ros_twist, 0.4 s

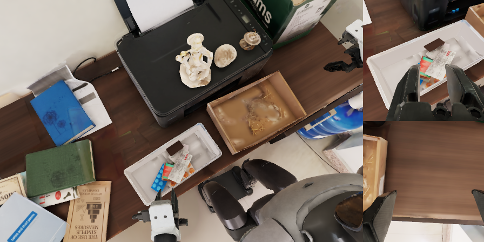R 300 -349 179, 41 -1 -91, 18 -98 8, 81. L 168 275 181, 76 -32 -57, -37 -93 3, 25. Camera 165 225 763, 26 -11 -96, -42 -91 -1

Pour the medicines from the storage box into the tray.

right_twist: {linear: {x: -0.016, y: -0.018, z: 0.000}, angular: {x: -0.01, y: 0.02, z: -0.07}}
right_gripper: {position: 0.081}
left_twist: {linear: {x: 0.000, y: 0.000, z: 0.000}, angular: {x: 0.00, y: 0.00, z: 0.00}}
left_gripper: {position: 0.024}
